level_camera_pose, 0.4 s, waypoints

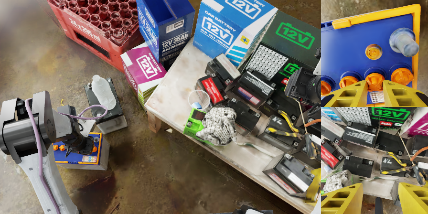R 337 567 252, 15 91 38, 93 0 -37, 38. L -287 1001 206, 1 100 -1, 98 -1 -19, 17. Camera 892, 0 94 35, 100 0 0
R584642313515591538593500463038 L428750301501600499598499481017

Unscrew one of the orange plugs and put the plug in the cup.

R584642313515591538593500463037 L431733302501600500598499479009
